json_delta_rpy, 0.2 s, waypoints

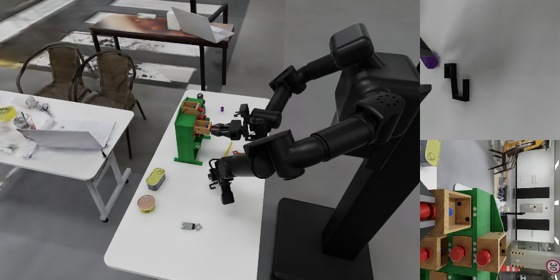R 535 37 217, 98 2 -18, 2 -100 0, 20. L 498 157 45, 28 -50 -82, 88 48 0, 32. Camera 330 950 1042, 17 -70 -69, -97 -24 0

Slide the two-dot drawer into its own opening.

{"right": {"position": {"x": 6.6, "y": -0.1, "z": 0.5}, "rotation": {"roll": 0.2, "pitch": 0.0, "yaw": -0.1}, "grip": 0.07}, "left": {"position": {"x": 0.1, "y": -0.2, "z": 0.1}, "rotation": {"roll": 0.0, "pitch": -0.1, "yaw": 0.0}}}
